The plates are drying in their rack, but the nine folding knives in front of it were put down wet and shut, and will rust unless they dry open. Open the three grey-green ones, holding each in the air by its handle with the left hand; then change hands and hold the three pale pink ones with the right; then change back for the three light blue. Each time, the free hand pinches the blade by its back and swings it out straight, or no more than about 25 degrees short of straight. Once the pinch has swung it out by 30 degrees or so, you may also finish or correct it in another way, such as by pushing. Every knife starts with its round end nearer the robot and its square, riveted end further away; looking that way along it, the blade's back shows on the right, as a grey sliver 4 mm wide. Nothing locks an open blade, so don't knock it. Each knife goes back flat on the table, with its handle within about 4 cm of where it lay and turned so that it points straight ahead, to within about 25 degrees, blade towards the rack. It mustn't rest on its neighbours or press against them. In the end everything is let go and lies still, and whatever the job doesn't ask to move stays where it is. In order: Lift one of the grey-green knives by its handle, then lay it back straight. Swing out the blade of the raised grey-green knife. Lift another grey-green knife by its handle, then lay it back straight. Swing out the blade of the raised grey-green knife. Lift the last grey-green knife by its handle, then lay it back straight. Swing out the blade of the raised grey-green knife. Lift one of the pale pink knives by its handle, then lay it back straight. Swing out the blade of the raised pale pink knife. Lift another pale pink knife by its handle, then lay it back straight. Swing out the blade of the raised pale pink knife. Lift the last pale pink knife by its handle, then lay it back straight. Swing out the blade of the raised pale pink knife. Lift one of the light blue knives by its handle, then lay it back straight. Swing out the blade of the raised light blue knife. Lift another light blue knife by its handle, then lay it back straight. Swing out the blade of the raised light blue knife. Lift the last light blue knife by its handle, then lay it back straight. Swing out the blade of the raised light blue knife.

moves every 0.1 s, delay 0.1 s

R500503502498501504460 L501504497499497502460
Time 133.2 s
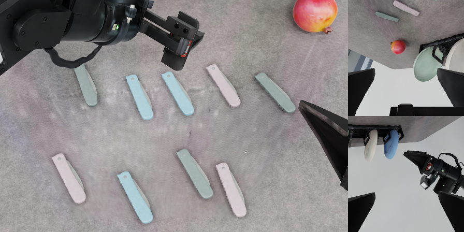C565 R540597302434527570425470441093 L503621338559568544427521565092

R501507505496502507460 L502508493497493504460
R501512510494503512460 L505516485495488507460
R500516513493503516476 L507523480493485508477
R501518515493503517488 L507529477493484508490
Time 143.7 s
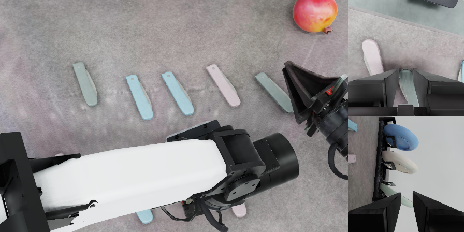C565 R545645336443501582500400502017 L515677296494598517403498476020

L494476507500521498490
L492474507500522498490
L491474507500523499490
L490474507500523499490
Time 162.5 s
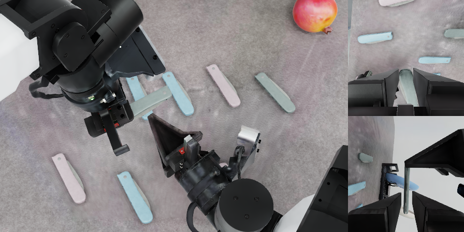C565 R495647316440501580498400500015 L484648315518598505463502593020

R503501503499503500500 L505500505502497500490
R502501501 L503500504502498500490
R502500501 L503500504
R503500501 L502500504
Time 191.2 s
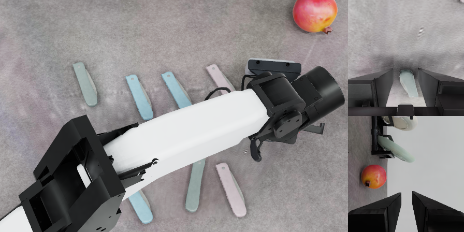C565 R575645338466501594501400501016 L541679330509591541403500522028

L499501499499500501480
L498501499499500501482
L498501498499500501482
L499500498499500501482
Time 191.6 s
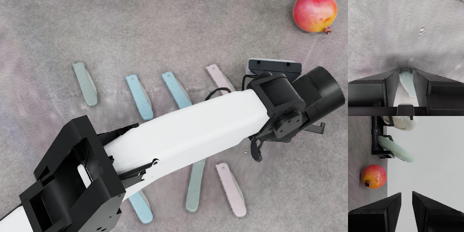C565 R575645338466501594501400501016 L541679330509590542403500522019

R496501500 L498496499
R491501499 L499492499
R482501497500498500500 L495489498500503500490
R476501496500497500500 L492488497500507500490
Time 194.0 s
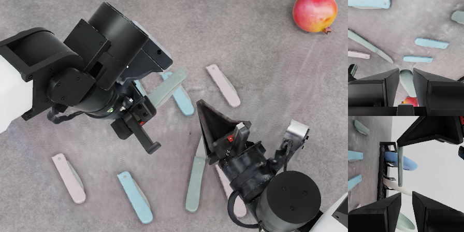C565 R511646320448500586499400500016 L491649319533591524445497584019

R479504490 L489495492499511498490
R483504494499500498500 L493496493499509497490
R486505497499500498500 L496496494499508497490
R487505497499499498500 L498495494500507498490
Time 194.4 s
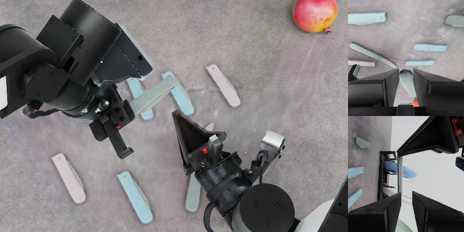C565 R503646317446500584500400500016 L486649318535591520455498589019

R490504498 L499495494500505498490
R492504500499499498500 L500495495499503497490
R493504501 L501496496499503497490
R492505501499499498500 L502495496499503497490
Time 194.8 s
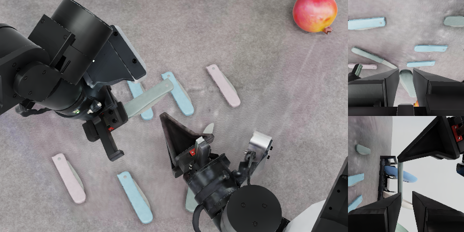C565 R499646316445500584499400500016 L485649318536591519459497591019

R493505501 L502495496499502497490
R494504502499499499500 L502495496499501497490
R495503503 L503495496
R497504503 L503495496
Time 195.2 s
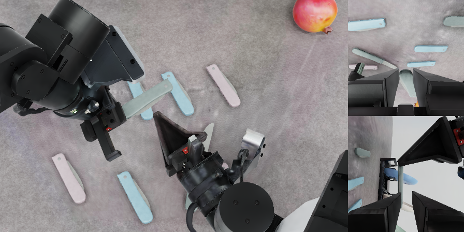C565 R497646317444500583499400500016 L484649318536591518460497592019

R498504502499499498500 L503495496
R499504501 L504495496
R499504501 L504495497
R499503501 L503495497
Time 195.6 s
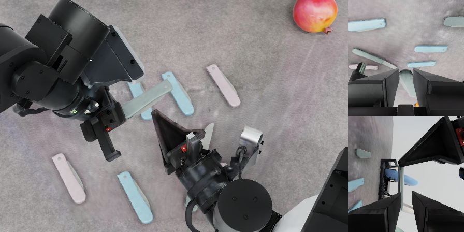C565 R497647317443501582499400501016 L484649318536591518460497592019

R499503500 L504495497
R499503500 L504495496
R499503500 L503495496
R500503500 L504495496
R500503500 L504495496
R499503500 L504495497
R499503500 L504495497
R499503500 L504495496
R500504500 L503495496
R499503500 L503495496
R499503500 L504495496
R500503500 L504495496
R499503500 L503495496
R499503500 L503495496
R500503500 L503495496
R500503500 L504495496
R499503500 L504495496
R499503500 L503497497
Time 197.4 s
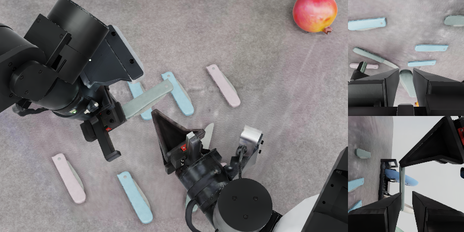C565 R497647317443501582499400501016 L485649317537591518460498592019

R499503500 L502497497
R499503500 L502497498
R500503500 L503497498
R500503500 L503497498
L502497498
L502497497
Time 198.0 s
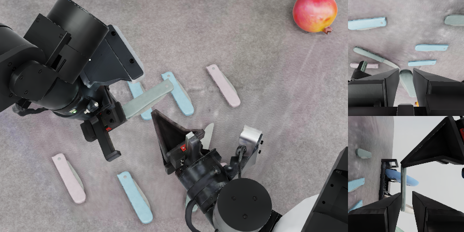C565 R496647317443502582498400501016 L485649317537591518460498592019

L502497497
L502497498
L502498498
L502497497
R498501502 L502497498
R496502505 L502497498
R496502506501499500500 L502497498
R496502506501498500500 L502497498
R497499504 L502497498
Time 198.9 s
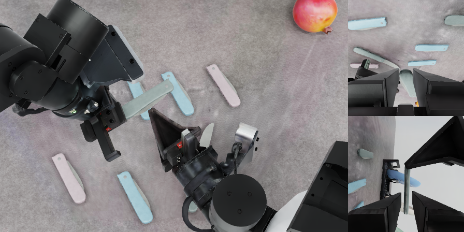C565 R495649319443502582498400501016 L485649317537591518460498592019

R498498503 L502498498
R498499503 L501499499
R499499502
R499498501
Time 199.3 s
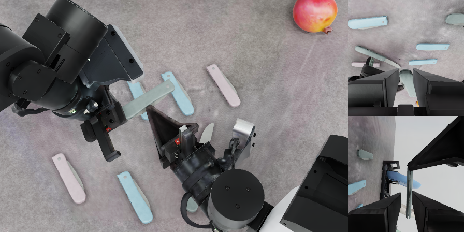C565 R494649320442502581498400501016 L485648317538591518461499592019

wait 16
R501498499
R501497498
R501498499
R502502500 L496500504
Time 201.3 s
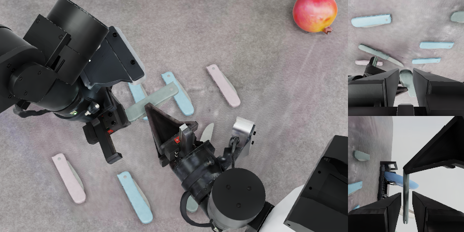C565 R494647320442500581499400500016 L486648316540590516462501592019

R502504500 L496500504502499502490
R502504500 L496500504
R502504500 L496500504
R502504500 L496500504
R502504500 L496500503
R502504500 L496500504
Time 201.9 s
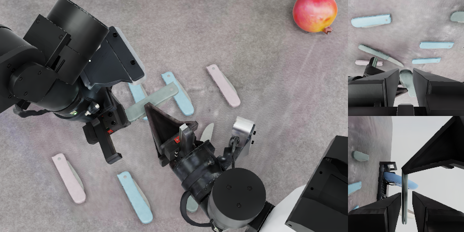C565 R494647320441500581499400500016 L486648316540590516462501592019

R502504500 L497500503
R502503500 L498500502
R501502500 L498500502
R501502500 L498501502
R501502500 L498500502
R501502500 L498500502
R501502499 L498501502
L498500502
L498500502
L498500502
L498500502
L498501502
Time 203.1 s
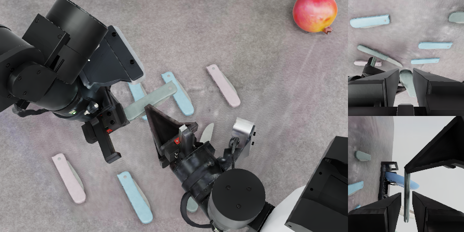C565 R494648320441501581498400500016 L486648316540590516462500592019

L498500502
hold
hold
hold
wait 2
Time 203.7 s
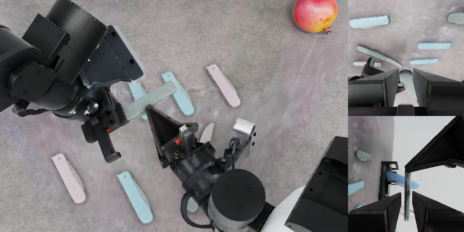C565 R494648320442501581498400500016 L485648316539590517461499592019

R501499500
R501499499
hold
hold
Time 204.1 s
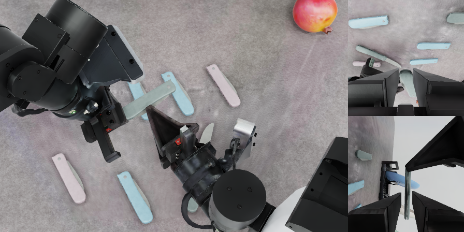C565 R495648319442502581498400500016 L485648317539591517461499592019

hold
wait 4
R500500500500500500484
R500500500499500500484
R500500500499500500495
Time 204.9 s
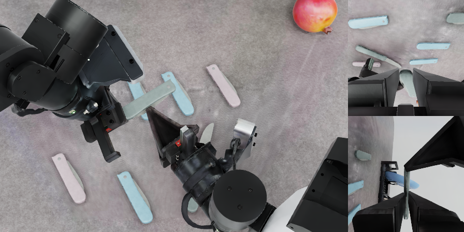C565 R495647319442501581498400500003 L485648317539591517461499592019

hold
hold
hold
R499502498500498500499 L498501500500502501490
R498502496500496499499 L495501499500505501490
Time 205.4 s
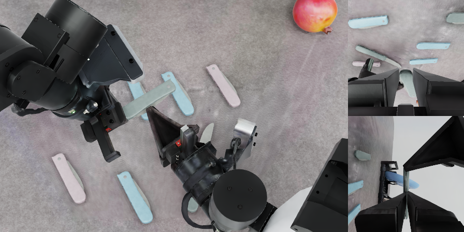C565 R495647319442501581499400501002 L485648317539591517461499592019

R496501491500490499499 L489501499500510500490
R494501488500486499499 L484501499500514500490
R492501485500483500499 L481500499500518501490
R491500483500481500499 L480499499501521501490
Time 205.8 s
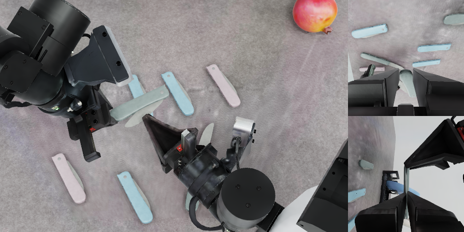C565 R493648316431502572498400501002 L481648316541591511474500597019

R492500483500480500499 L480500499501522501490
R492501483500480500499 L481500499501522500490
R492501483500480500499 L482500500501523500490
R492500483500480500499 L483500499501523500490
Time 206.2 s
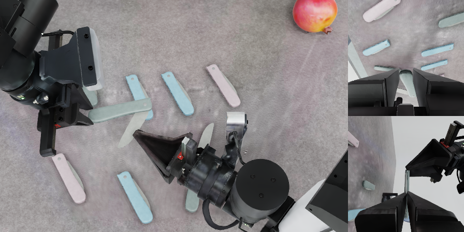C565 R489648309415502552498400500002 L473648316542591500500500600019

R492500484499480500499 L485500499500523500490
R492500484499480500499 L485500499500523500490
R492501485499479500499 L486501499500523500490
R492500485499479501499 L486500498500523500490
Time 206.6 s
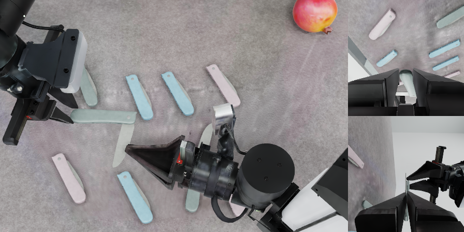C565 R486648304404502529497400500002 L467648317540591489527500596019

R492500485499479500499 L488500497500523500490
R492500485499479500499 L489500496500523500490
R492500486498479500499 L490501496500523500490
R492500486498479500499 L491501496500523499490
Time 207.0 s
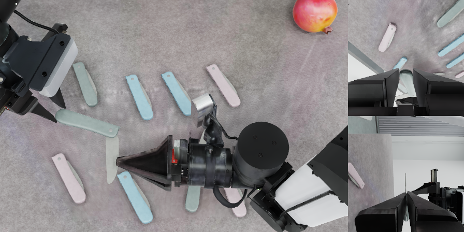C565 R483648299400502503498400499002 L462648317535591479552500585019

R492500486499479500499 L492500495499523499490
R492500487499479500499 L493500494499523499490
R495500491499486500499 L496500495499515499490
R496500492499488500499 L497500495498512499490
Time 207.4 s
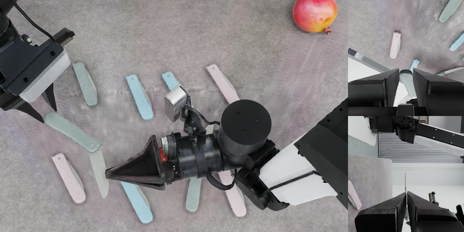C565 R480648294402501478499400500002 L459648316528592471573499568019

R495500493499488500499 L497500495498513500490
R495500492499486499499 L497500494498514500490
R495500492499487499499 L497500493498514500490
R495500493499487499499 L497500493498513500490
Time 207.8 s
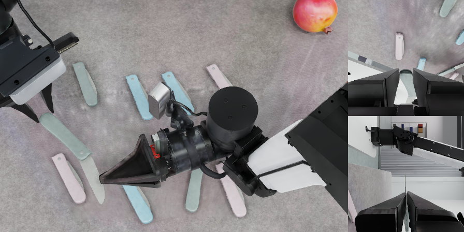C565 R478647292407501464499400500002 L458648316524591467583499556019

R496501494499490499499 L498501493498510500490
R497501495499493499499 L499501494498508500490
R497501497499494500499 L499500494498507501490
R498501498499496500499 L499500495498504501490
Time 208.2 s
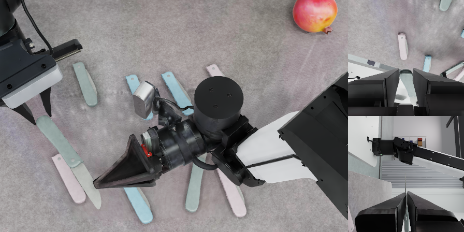C565 R477647291411501454498400500002 L457648315520592465589498546019

L500500495497502500490
L500500495497501500490
L500500495
L500500495
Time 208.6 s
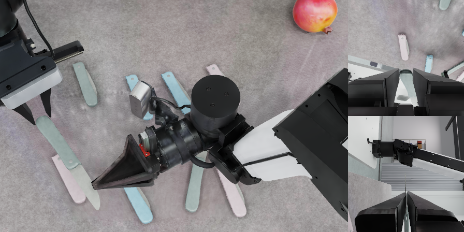C565 R477647290412501452499400500002 L457648315519592465590498543019

L500500495
L500500495
L500500496
L500499496
